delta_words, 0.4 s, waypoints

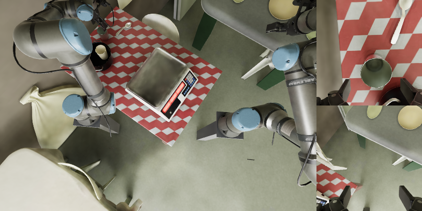R 542 693 527, 4 89 45, 100 0 -9, 87. L -373 1005 791, 0 100 0, 82 0 -57, 88. Camera 1112, 1 97 25, 100 -1 0

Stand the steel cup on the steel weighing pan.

L right 6 down 40
